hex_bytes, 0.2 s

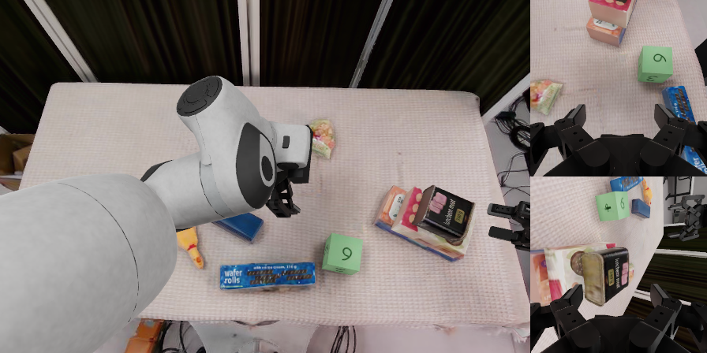R 449 669 184, -75 54 39, -47 -84 25, 85. L 78 677 251, 47 88 -5, -13 1 -99, 85. Camera 852, 2 93 38, 100 -2 0

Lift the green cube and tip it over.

8018447CE80080080000089A89189B7FF741821000
